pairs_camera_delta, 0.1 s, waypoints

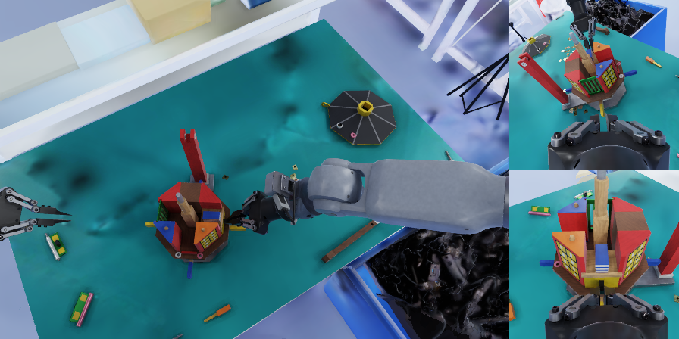R -59 120 827, -69 29 66, 5 -90 44, 7. L -365 93 693, 70 16 70, -10 99 -14, 10. Camera 906, 0 -45 -89

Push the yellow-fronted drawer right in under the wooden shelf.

R: position x=-2 y=+0 z=-1 rotation rx=+0.2 ry=-0.4 rz=-0.5 grip=+7 | L: position x=+0 y=+0 z=+0 rotation rx=-0.1 ry=+0.0 rz=-0.1 grip=-1
